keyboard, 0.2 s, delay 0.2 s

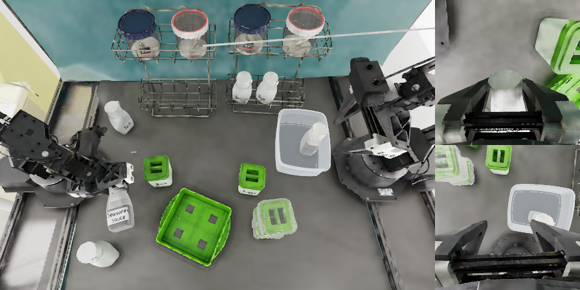R 256 433 243, -42 91 -1, 0 1 100, 62. L -275 622 187, 17 98 3, 97 -17 20, 39. Camera 701, -1 89 45, 100 1 0

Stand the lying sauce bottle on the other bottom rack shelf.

L> d8 r10 w6 i3 e1 l1 x13
